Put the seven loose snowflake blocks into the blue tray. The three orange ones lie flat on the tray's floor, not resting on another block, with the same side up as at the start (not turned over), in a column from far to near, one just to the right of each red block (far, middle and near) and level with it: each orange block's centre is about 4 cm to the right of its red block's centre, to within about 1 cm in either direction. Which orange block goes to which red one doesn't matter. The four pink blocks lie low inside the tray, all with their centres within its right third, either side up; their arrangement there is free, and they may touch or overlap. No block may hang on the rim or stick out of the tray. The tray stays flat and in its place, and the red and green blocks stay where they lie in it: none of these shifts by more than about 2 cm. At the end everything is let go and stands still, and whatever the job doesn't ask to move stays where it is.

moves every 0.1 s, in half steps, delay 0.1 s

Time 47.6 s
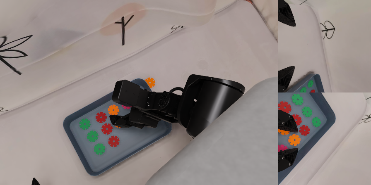C576 R486718288440579513522501598039e597661252 L429702245487558580599500516092e493634134

R537436552503456482506
R540460554505448478506
R553486555507446473505
R550490556511446474500
R554498553513446473500
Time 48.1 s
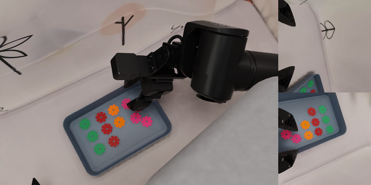C576 R496708296455589489479502598044e599646287 L429702245487558580599500516092e493634134

R556504554513446473500
R556518554517448475500
R556530554519448475500
R543550533512464481500
R526564522508480490500
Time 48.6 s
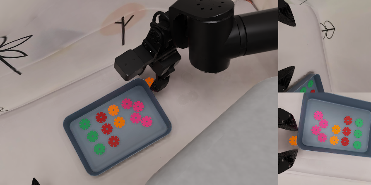C576 R509712307481597485437500578045e599627305 L429702245487558580599500516092e493634134

R511542505502492496500
R505516498
hold
R497498497
R497498497
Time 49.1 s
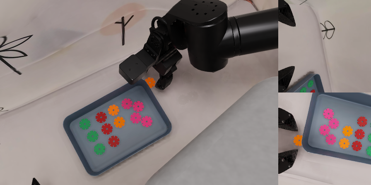C576 R511719309485598487433500574045e598627305 L429702245487558580599500516092e493634134

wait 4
R500518500
R500534500
R504534502
R504524502
R501514503
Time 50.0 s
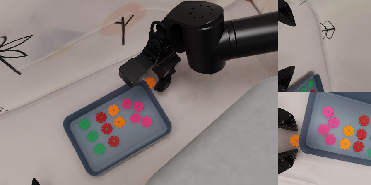C576 R511723308485598486433500574045e597629304 L429702245487558580599500516092e493634134

R503510503
R503504503501500498475
R503502503501500498475
R501500503502500501481
R503502503502500501491
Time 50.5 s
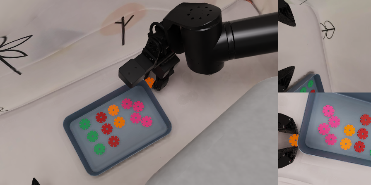C576 R511724308485598486432500574030e596629304 L429702245487558580599500516092e493634134

R506494502501500498491
R506484502501500498491
R505468504
R504456506
R501460507
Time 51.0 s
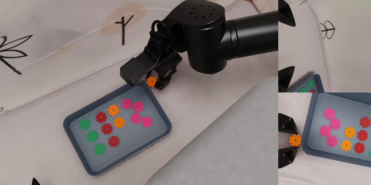C576 R513721308486598486432501574030e598628305 L429702245487558580599500516092e493634134

R498468506
R499484502
R497492503
R497496501
R497496501
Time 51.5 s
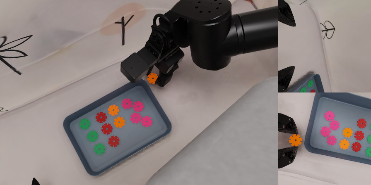C576 R513716309486598487432500574030e599625306 L429702245487558580599500516092e493634134

R497496501
R497496501
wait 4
R500476500
R499450497
R486446481
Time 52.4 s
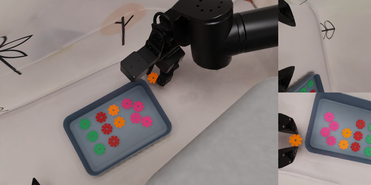C576 R513713309486598487433501574030e599625306 L429702245487558580599500516092e493634134

R477456462499496502490
R463476424499492502490
R451492404500492500490
R445502382499488502490
R446502380499488502490
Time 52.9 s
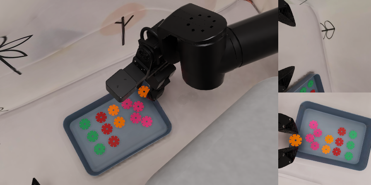C576 R505705294486598487430500572030e591626307 L429702245487558580599500516092e493634134

R451506389498490499490
R455508401498490499490
R471534436500494500490
R484560461e485544463
R499578482e504546465
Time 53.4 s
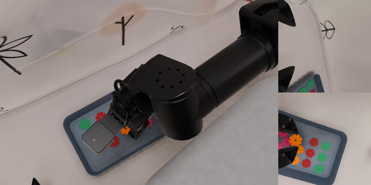C576 R494709273486598486426499567030e576633302 L429702245487558580599500516092e493634134

R504582486
R505560498
R505538498
R501518498500498500514
R502510496500498500510
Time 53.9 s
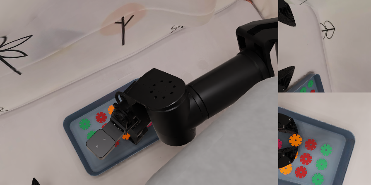C576 R494723271487598485426500567030e577640296 L429702245487558580599500516092e493634134

R501504498500500500507
hold
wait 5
R503472503500504500500
R508442506499508502500
R527426522495528507500
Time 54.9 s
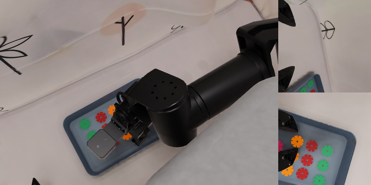C576 R495720271487598486427500568038e579640296 L429702245487558580599500516092e493634134

R552430537492546510500
R567454543491556511522
R567474541492560514521
R574488542492564514516
R576492541494564515506
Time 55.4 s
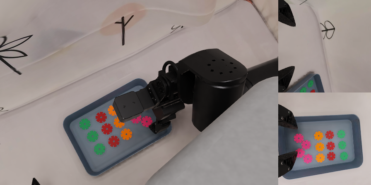C576 R509708283471595491464498593056e598645289 L429702245487558580599500516092e493634134

R582498537493564512500
R586496538494570515500e560550330
R583500535495564513500
R566494530497552512500
R536494517500530506500
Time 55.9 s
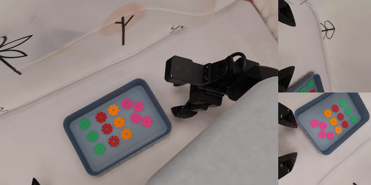C576 R527706294459591508517499599059e614657256 L429702245487558580599500516092e493634134

R512498503499510502500
hold
hold
hold
hold
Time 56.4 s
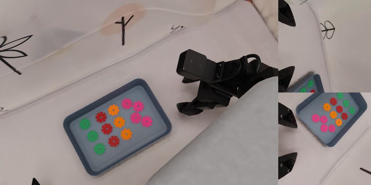C576 R530706296458590511526500597059e614658248 L429702245487558580599500516092e493634134

hold
hold
hold
hold
hold
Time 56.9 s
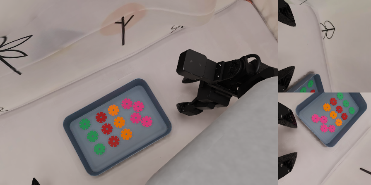C576 R530706296458590511526500597059e614658248 L429702245487558580599500516092e493634134

hold
hold
hold
hold
hold
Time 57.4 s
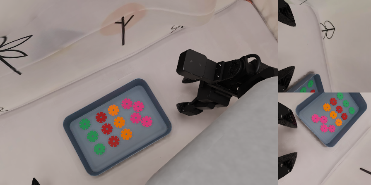C576 R530706296458590511526500597059e614658248 L429702245487558580599500516092e493634134

done
